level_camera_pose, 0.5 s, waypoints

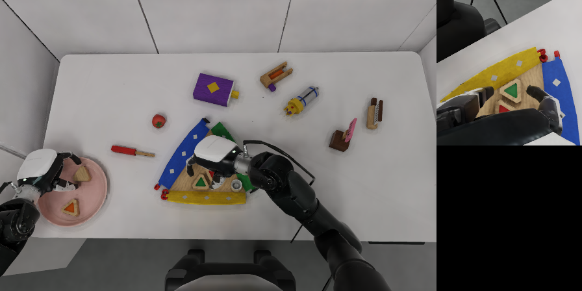R -67 783 165, -28 86 -43, -84 0 55, 50, tips -13 117 172, -10 190 169, -14 119 104, -35 126 109, -55 129 107. L -423 811 192, 25 97 0, -4 1 100, 53, tips 4 112 177, 2 188 172, 10 120 106, 31 124 110, 49 127 105. Camera 849, -3 95 32, 100 3 0
R483696291472586457416500555050t500500500i500500500m500500500r500500500l500500500 L394703298525597500496501600053t500500500i500500500m500500500r500500500l500500500

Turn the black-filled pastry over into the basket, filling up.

R483696291472586457416500555056t500501500i500499500 L395707299526597501497500600046t500501500i500499500
